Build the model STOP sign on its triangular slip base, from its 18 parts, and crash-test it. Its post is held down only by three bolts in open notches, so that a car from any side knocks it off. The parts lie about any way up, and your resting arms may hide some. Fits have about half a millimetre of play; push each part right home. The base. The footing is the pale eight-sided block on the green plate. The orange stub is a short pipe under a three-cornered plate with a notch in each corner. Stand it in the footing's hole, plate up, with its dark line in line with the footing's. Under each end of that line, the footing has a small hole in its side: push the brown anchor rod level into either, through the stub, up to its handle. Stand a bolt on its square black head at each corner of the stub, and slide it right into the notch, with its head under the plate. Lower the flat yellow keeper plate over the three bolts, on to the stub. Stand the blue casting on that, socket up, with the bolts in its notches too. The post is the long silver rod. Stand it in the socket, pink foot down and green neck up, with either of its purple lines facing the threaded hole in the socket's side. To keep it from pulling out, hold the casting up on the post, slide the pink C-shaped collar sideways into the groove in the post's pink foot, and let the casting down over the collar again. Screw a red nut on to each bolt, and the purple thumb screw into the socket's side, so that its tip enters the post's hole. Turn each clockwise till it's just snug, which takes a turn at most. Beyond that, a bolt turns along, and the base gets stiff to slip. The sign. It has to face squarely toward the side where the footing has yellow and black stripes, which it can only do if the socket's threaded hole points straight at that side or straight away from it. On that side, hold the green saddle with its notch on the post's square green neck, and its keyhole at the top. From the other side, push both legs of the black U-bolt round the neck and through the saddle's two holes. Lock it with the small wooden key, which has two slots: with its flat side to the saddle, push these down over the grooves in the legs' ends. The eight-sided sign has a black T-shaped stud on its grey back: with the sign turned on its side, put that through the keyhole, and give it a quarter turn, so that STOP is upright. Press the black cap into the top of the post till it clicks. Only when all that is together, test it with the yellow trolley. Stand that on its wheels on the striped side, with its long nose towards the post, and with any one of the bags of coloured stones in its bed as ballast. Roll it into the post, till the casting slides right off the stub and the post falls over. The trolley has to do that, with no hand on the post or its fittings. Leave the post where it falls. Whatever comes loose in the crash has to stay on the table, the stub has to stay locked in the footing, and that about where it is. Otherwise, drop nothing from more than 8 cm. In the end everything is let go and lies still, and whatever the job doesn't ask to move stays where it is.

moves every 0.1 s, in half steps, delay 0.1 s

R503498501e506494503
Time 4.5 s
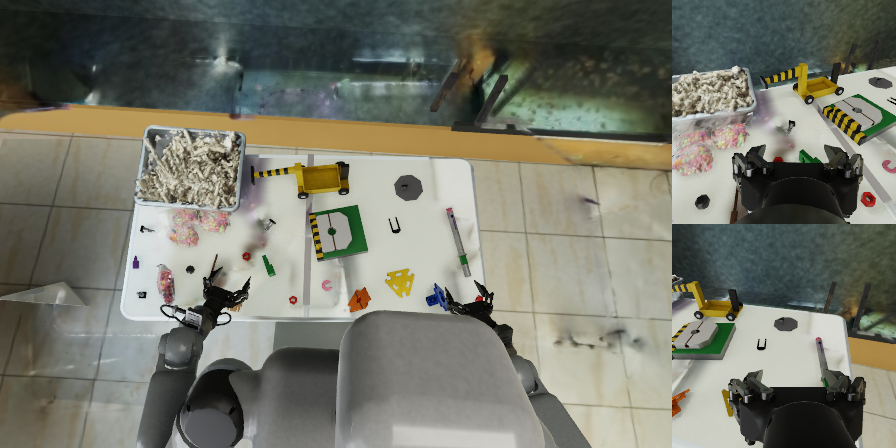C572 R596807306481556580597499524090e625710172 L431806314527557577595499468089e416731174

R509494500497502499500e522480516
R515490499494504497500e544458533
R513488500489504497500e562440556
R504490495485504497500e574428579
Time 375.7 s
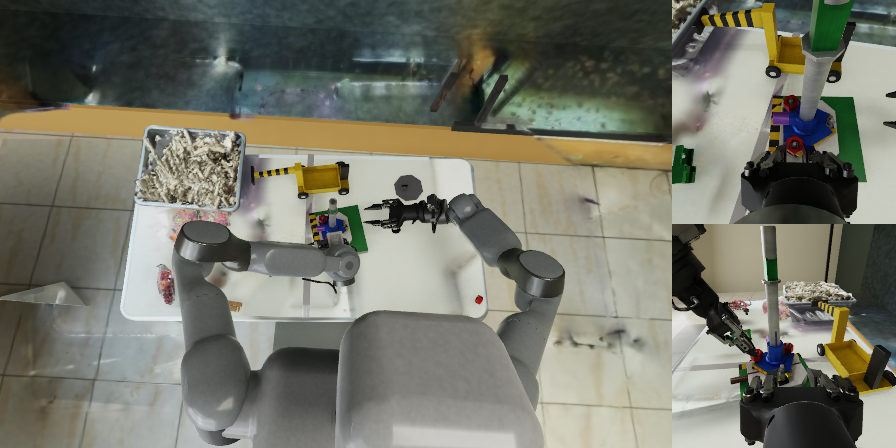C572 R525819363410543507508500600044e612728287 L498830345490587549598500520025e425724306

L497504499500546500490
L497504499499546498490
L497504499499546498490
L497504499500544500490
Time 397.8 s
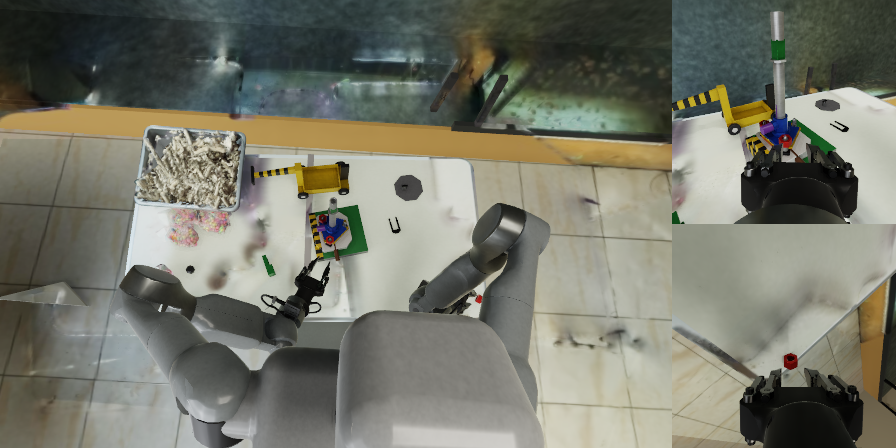C572 R616840300565575514541450576036e591700311 L494817326538543582591499458037e398728281

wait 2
R504508503
R509514504
R512516501
R513514500
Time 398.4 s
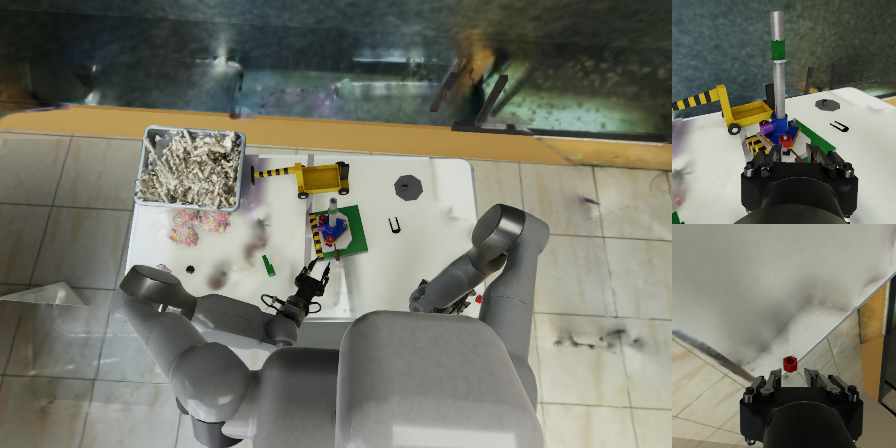C572 R616841301564575515541450576036e591701311 L494817326538543582591499458037e398728281

R512514498
R513514500
R513514500
R511508499
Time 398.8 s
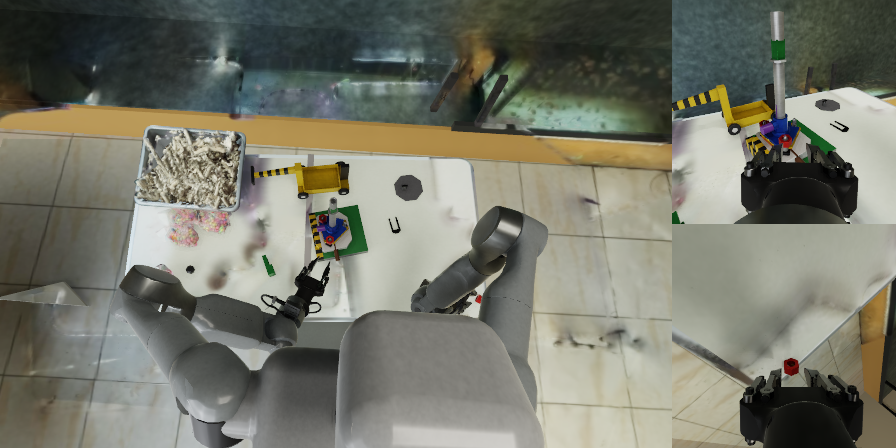C572 R617844302564575515541450576036e592703310 L494817326538543582591499458037e398728281

R505504497
R505502497e492500502
R504502498
hold
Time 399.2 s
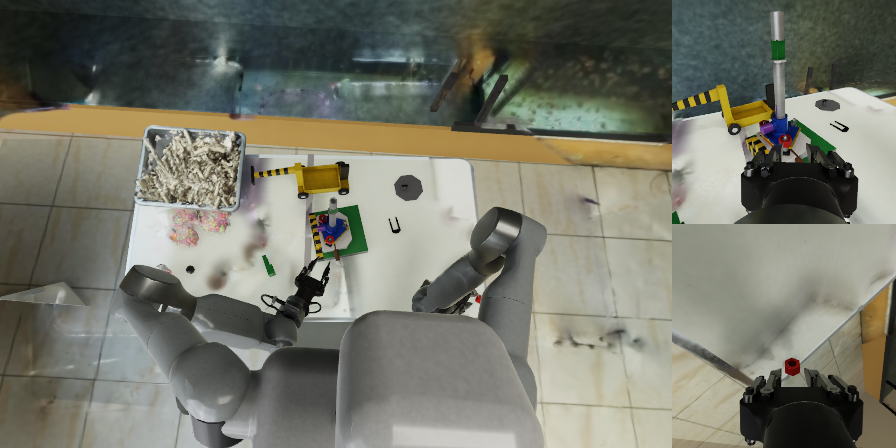C572 R618845301564575514541450576036e591704310 L494817326538543582591499458037e398728281

hold
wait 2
R504504500
R507510501
R508510498
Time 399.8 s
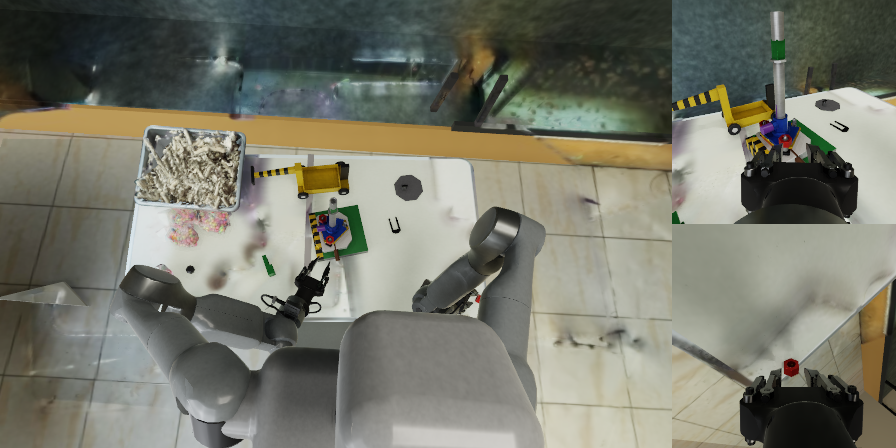C572 R619845302564575515541450576036e591704310 L494817326538543582591499458037e398728281

R507512496
R510512497
R510510497
R510510497
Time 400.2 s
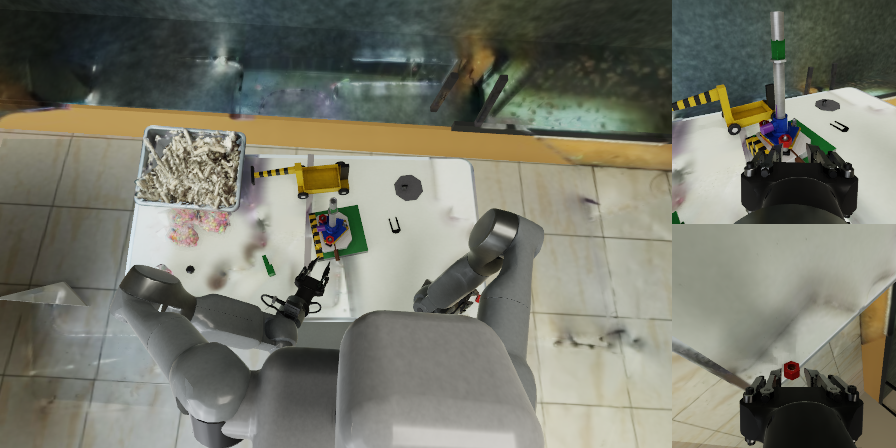C572 R620847302564575515541450576036e591705310 L494817326538543582591499458037e398728281

R510512497
R509510495
R508508494
R506506495
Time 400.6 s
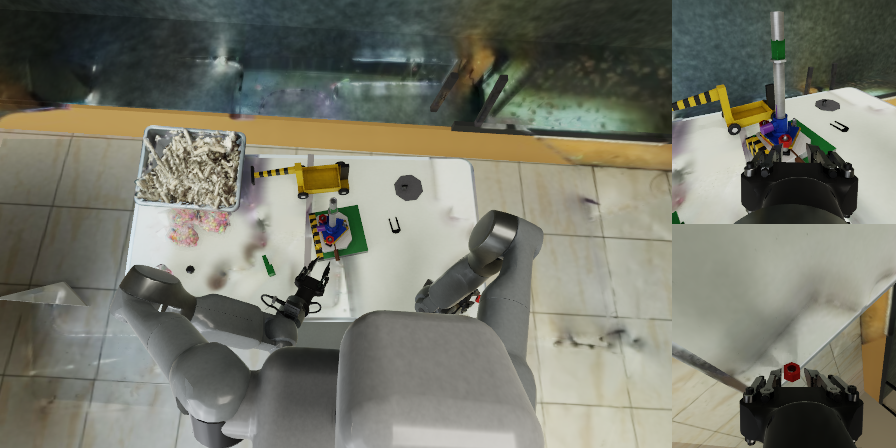C572 R621848303564575515541450576036e591706309 L494817326538543582591499458037e398728281

R504506495
R505506497
R505506497
R504504495
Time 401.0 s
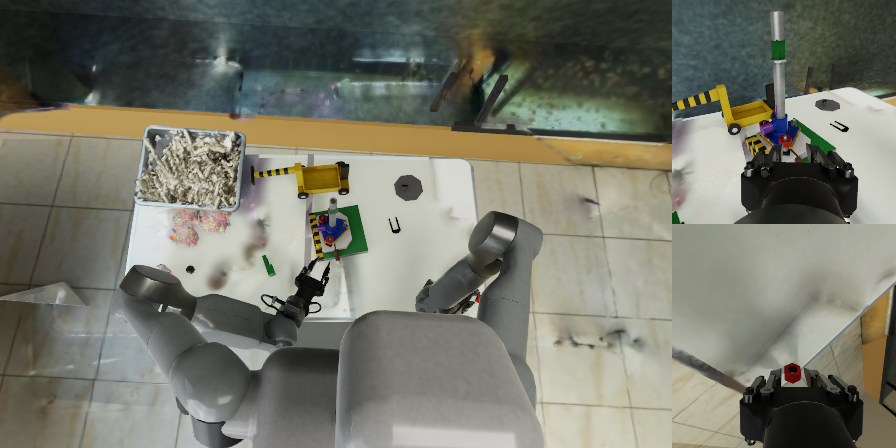C572 R622849303564575515541450576036e591707309 L494817326538543582591499458037e398728281

R503502494
R503502494499502498464
R502502495499502498464
R501500497500500500474
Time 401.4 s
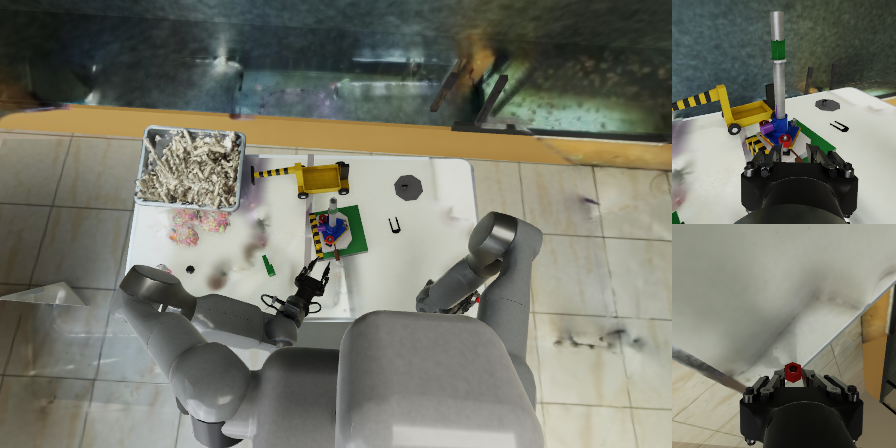C572 R623850302565575514541450576025e591707309 L494817326538543582591499458037e398728281

R497500499498500501476
R497500499498500501476
R500500500500500500476
hold
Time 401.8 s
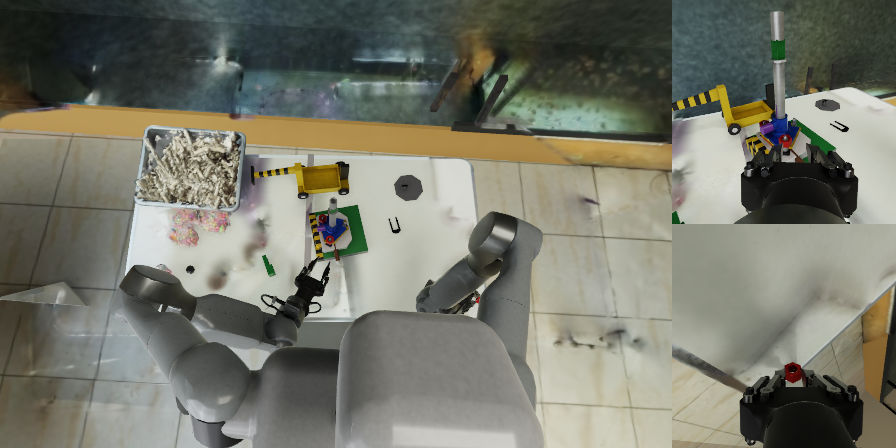C572 R623850302565575514541450576024e591707309 L494817326538543582591499458037e398728281

hold
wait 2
R495470503499500503490
R491440505500498504490
R453438531501490520490
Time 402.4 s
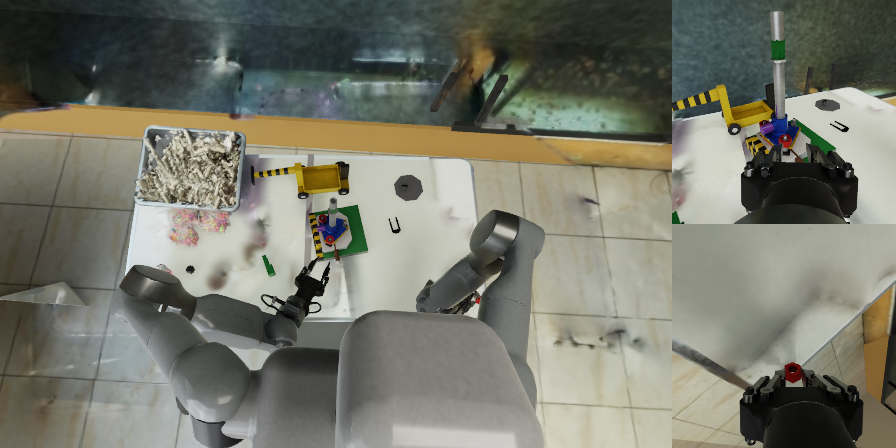C572 R621847302564576514542451577024e592704310 L494817326538543582591499458037e398728281

R417454549502484535490
R395462563502480544490
R390464566501478546490
R389466569502478548490
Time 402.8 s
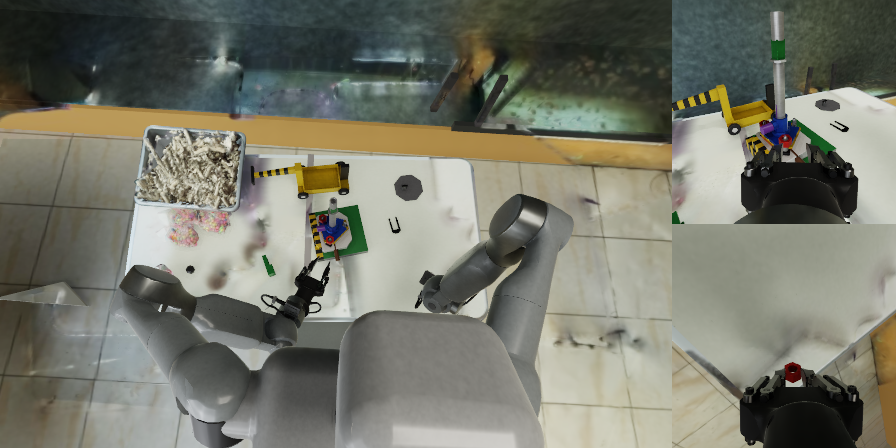C572 R603839311540590520543462582024e597687310 L494817326538543582591499458037e398728281

R389466569502480548490
R391466568502480548490
R390466570502478548490
R394468573503478546490
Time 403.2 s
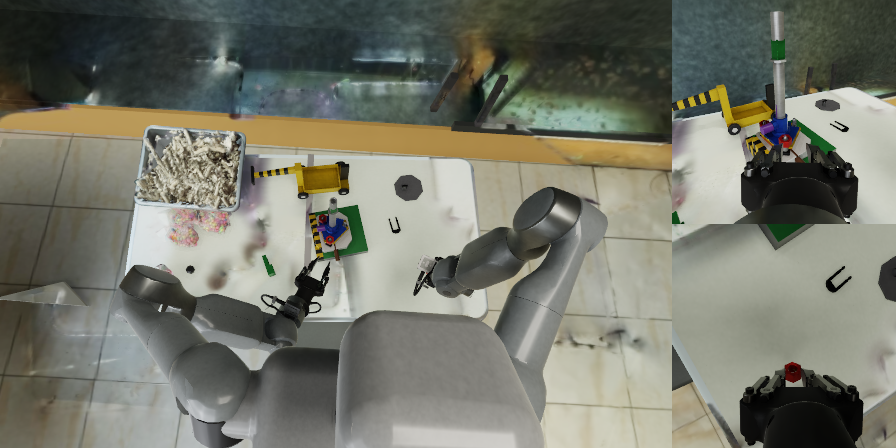C572 R577834323501597524539478589024e602674307 L494817326538543582591499458037e398728281

R395470576504480547490
R388470576502480548490e530512484
R393472576502478548490
R387474574503478550490
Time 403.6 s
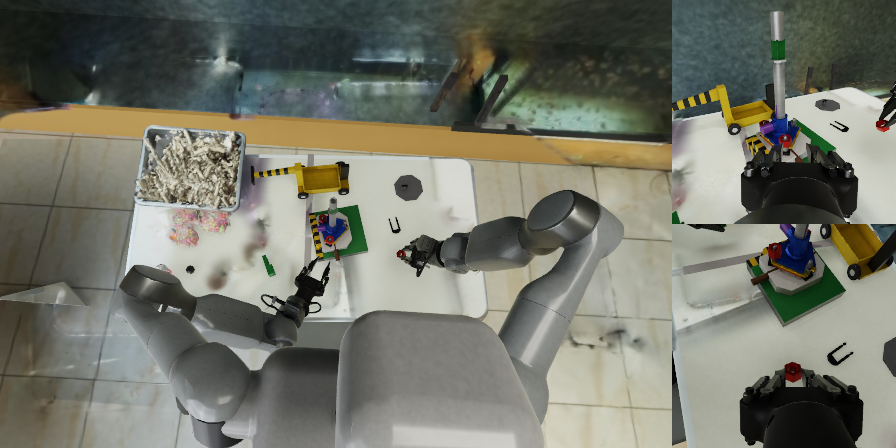C572 R553828336463591521529490595025e606674305 L494817326538543582591499458037e398728281

R393478571502480548490
R389478569501480546490
R387480569501478546490
R385482569502478548490
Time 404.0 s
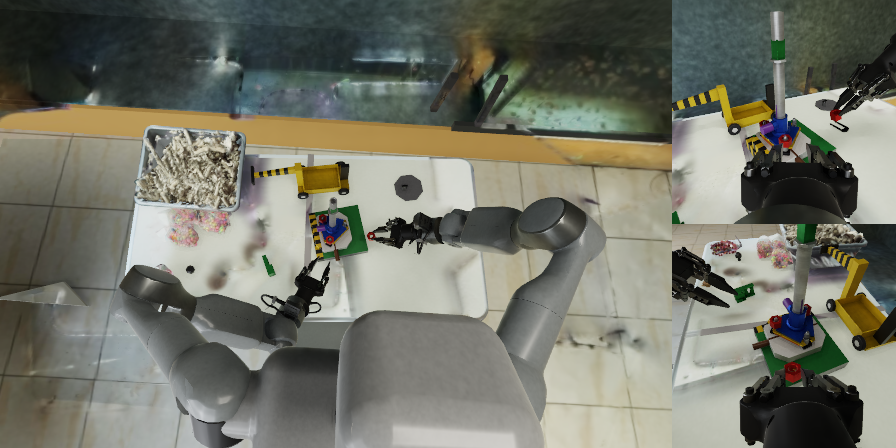C572 R529822349430571512515498599025e606687306 L494817326538543582591499458037e398728281

R388488567503480546490
R429516541503488528490e463620490
R465540520501496511490e476594483
R492536506
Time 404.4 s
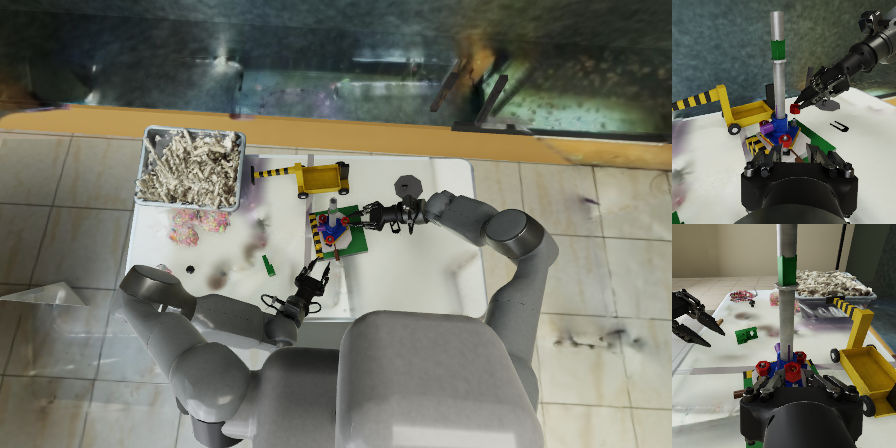C572 R511821359414551503503499600025e598707306 L494817326538543582591499458037e398728281

R494522505
R496508505
Re502514495
Re503510494
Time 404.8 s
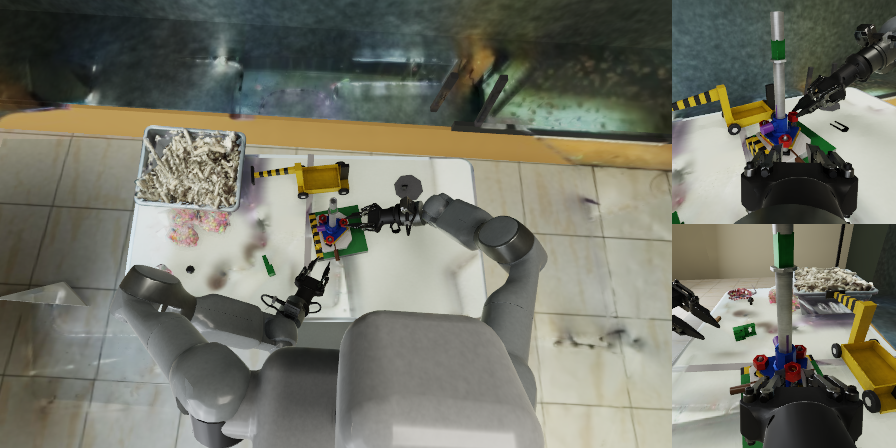C572 R510825360413550503503499600025e596714305 L494817326538543582591499458037e398728281

R504498503
R505500502
R504500503
hold
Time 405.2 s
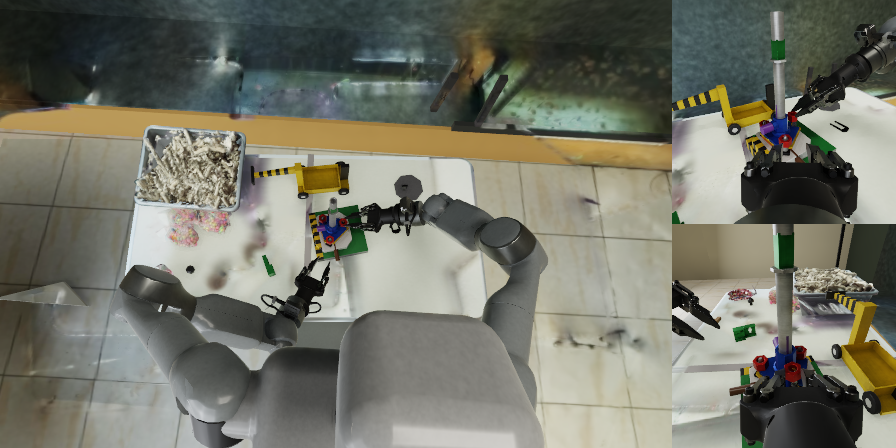C572 R510825360413550503503499600025e597714304 L494817326538543582591499458037e398728281

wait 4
R505500502499504498490
R511498503497508495490
R507496501
R503494501
hold
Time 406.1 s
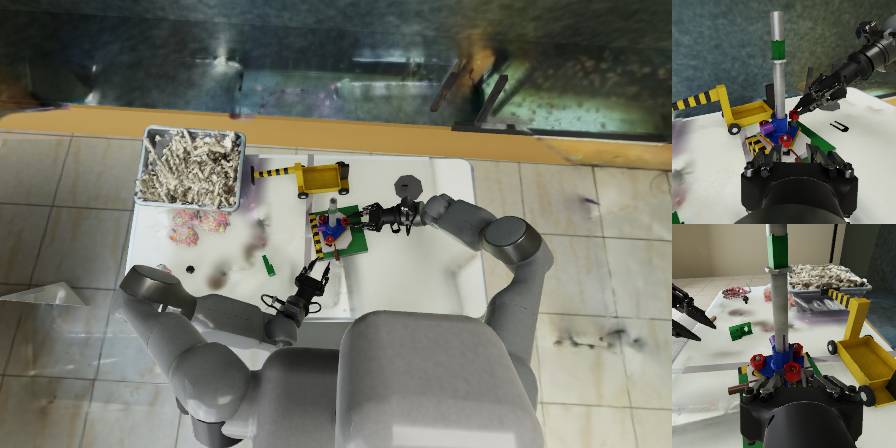C572 R511825361415552506507500600025e599712304 L494817326538543582591499458037e398728281

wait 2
R500502496
R498504496
R499506498
R499508498
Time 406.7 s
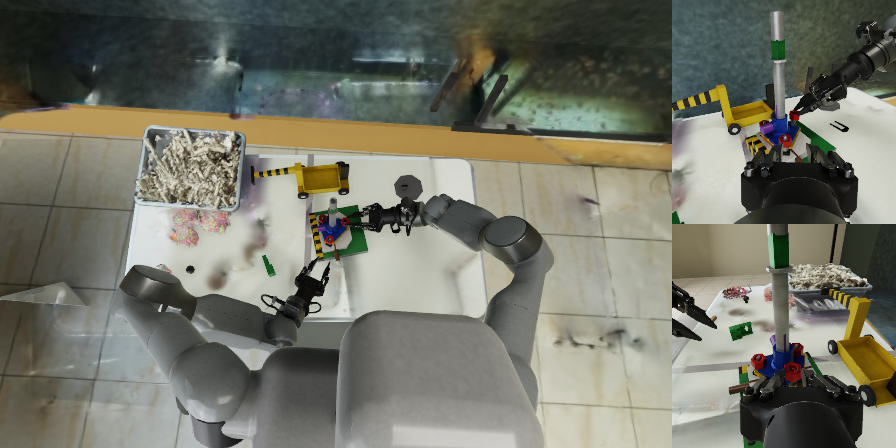C572 R511825361415552506507500600025e599712304 L494817326538543582591499458037e398728281

R496510497e503522489
R496508497e505524488
R498506501
R501506502
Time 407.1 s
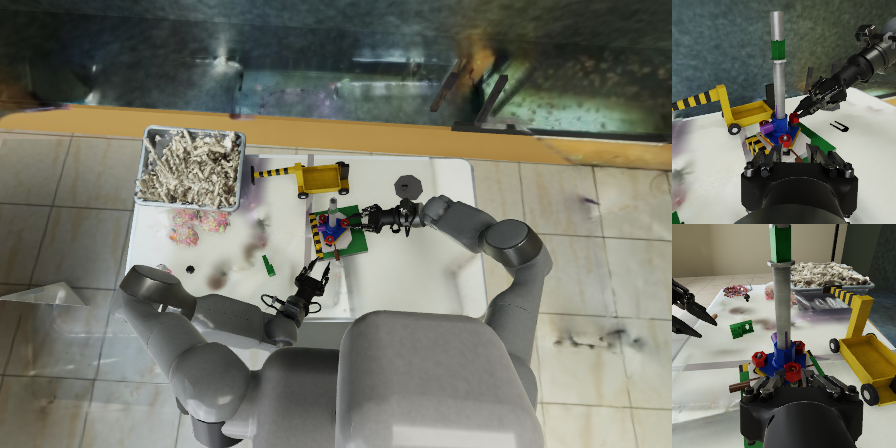C572 R511827360415552506507500600025e600715303 L494817326538543582591499458037e398728281

R500508500
R497508499
R497510499
R499510498e502520490
